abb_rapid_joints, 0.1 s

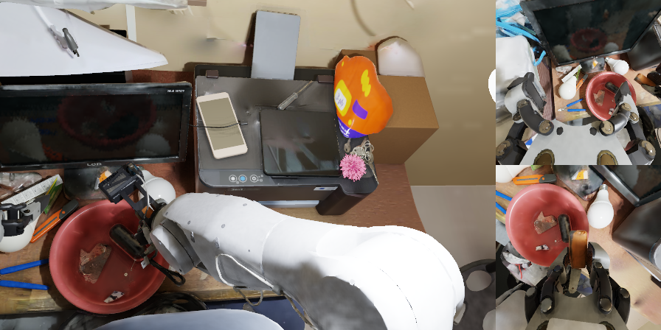R joints 53 -99 -61 -100 69 8 11, 454 20 179, 39 26 -88, 64 -76 6, 29. L joints 69 -54 -86 -135 56 21 -80, 461 244 305, 82 -12 -56, -15 -99 -1, 121. Camera 144 5 1037, 44 -18 -88, -8 -98 16
T_ROB_R: MoveAbsJ [53.2,-99.5,-61.0,-100.2,69.1,8.3,10.8], vmax, fine, tool0;
T_ROB_R: g_MoveTo 29.5;
T_ROB_L: MoveAbsJ [69.1,-54.0,-86.1,-135.0,56.5,21.3,-79.8], vmax, fine, tool0;
T_ROB_L: g_MoveTo 120.6;

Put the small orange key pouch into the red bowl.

T_ROB_R: MoveAbsJ [48.9,-99.6,-59.6,-98.5,65.5,8.6,9.8], vmax, fine, tool0;
T_ROB_R: g_MoveTo 0.0;
